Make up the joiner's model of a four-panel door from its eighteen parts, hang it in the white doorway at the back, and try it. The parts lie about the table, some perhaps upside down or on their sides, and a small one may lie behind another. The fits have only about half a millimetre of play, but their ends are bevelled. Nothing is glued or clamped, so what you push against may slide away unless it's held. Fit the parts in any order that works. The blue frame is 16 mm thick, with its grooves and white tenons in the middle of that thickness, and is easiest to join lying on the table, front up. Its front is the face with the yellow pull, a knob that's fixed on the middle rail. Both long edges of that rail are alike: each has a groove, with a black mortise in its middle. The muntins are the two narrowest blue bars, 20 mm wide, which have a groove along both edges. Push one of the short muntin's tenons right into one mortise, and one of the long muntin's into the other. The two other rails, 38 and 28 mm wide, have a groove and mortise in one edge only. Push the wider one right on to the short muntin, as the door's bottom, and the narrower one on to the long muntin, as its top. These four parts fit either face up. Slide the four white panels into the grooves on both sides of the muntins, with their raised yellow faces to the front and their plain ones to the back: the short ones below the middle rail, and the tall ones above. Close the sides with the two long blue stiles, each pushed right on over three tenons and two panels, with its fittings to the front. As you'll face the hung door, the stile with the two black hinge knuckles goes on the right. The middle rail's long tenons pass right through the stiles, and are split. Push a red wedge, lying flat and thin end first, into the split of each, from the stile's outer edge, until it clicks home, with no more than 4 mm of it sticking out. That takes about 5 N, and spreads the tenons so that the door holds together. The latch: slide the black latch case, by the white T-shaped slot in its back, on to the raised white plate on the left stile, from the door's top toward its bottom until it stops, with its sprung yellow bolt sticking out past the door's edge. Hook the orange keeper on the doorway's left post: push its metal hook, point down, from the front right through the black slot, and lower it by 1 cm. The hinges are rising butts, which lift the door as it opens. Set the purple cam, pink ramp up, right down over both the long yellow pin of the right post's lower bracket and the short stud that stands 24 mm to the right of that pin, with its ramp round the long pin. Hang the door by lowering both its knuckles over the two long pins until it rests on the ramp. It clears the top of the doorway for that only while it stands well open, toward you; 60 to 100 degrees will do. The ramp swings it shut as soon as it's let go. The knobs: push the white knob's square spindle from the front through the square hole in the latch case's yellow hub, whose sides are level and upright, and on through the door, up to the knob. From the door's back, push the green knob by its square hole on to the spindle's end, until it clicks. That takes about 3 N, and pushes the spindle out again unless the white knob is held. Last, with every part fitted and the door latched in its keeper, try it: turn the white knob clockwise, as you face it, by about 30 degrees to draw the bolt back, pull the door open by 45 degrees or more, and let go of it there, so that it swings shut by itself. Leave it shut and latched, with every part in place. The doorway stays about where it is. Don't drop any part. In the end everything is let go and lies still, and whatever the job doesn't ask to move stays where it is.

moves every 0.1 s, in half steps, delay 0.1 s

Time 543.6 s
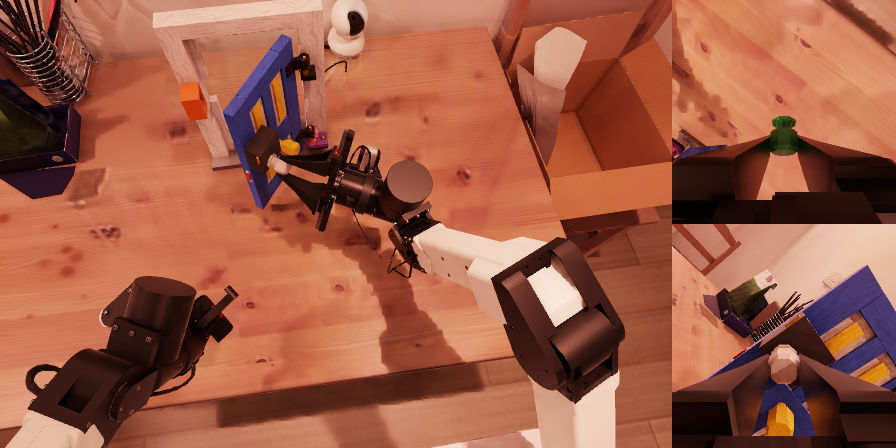C566 R480641334404490527524419554024 L457658280515590542430539441024

R550498492502458499490 L513438534499494460490
R546498494502462499490 L514440549500496462490
R529500496500476500490 L510460540502498474490
R514500497500488500490 L509472547503498480490
L509474565503496480490
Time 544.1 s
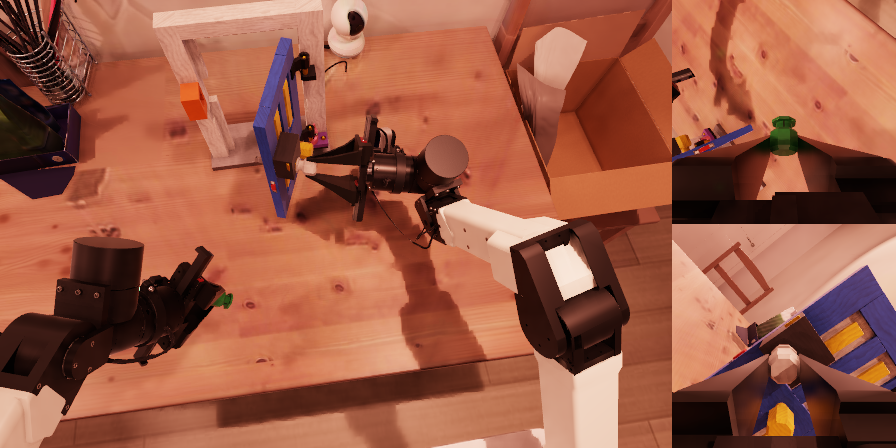C566 R489641333401489501509420559024 L460647287538583540445556438024

L512470582506496477490
L507478557505498484490
L503478557507498483490
L499478571505498479490
L499476584506498477490
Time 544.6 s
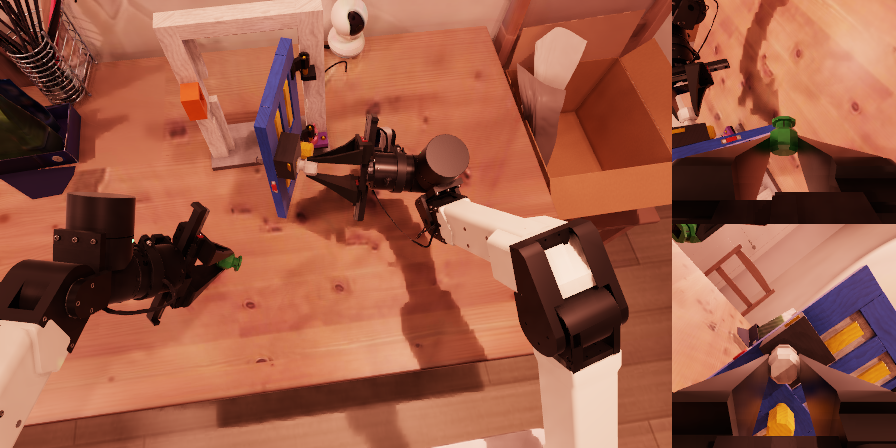C566 R489641333401489500509420559024 L463643301551576540455563437024

L499482557507498483490
L497482558507498483490
L491482573507498478490
L487484586508500476490
L490486557507500483490
